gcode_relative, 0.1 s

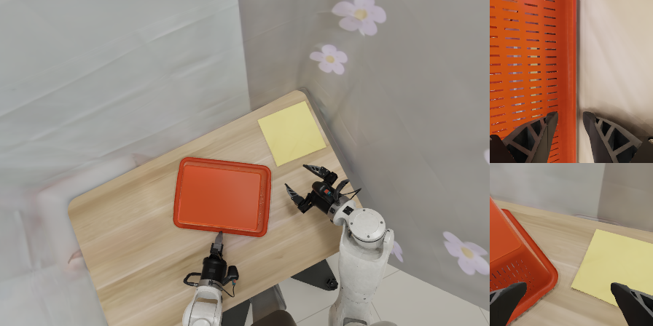R 347 -312 140, 77 19 -61, 24 -97 1, 82. L 309 10 20, 59 -50 -63, -49 40 -78, 25. Camera 390 -148 906, 11 -6 -99, -52 -85 0

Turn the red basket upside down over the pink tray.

T1 G91 G1 X0.0 Y0.0 Z0.0 A0.0 B0.0 C0.0 S82.4
T2 G91 G1 X-2.2 Y8.9 Z9.3 A0.0 B0.1 C0.2 S63.5
